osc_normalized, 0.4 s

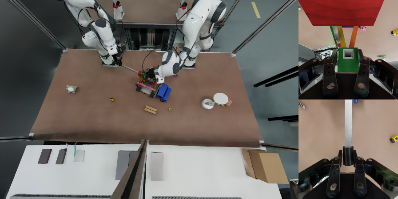R 268 -270 296, 8 6 -100, 91 -42 5, 24. L 385 -23 280, -29 -62 -73, 91 -42 -1, 40. Camera 877 25 1053, -31 0 -95, -2 100 0

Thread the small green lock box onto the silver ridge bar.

[0.001, -0.001, 0.001, -0.003, -0.002, -0.001, 1.00, 0.008, 0.003, 0.007, -0.007, 0.003, -0.002, 1.00]
